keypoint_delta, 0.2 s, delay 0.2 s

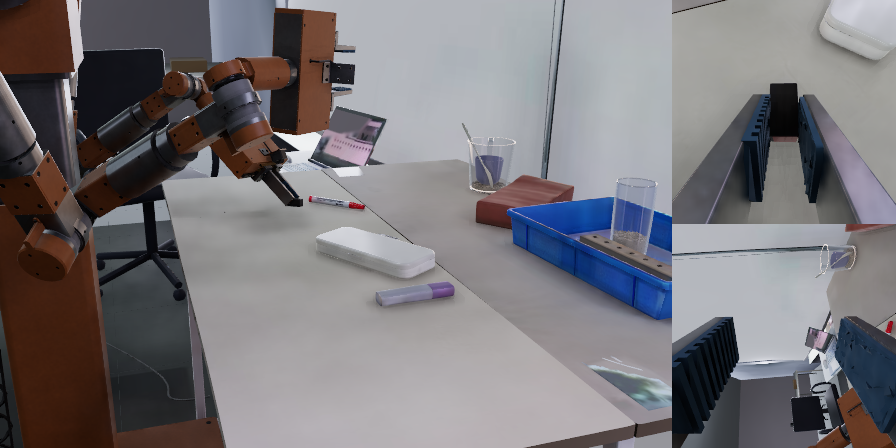R 10 89 1031, 47 5 88, -7 100 -2, 52. L -92 345 1258, 65 67 -35, -35 -15 -93, 14. Camera 401, 0 30 95, 100 0 0

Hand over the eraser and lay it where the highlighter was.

R501502501498505500498496500 L488512525487516512490507499
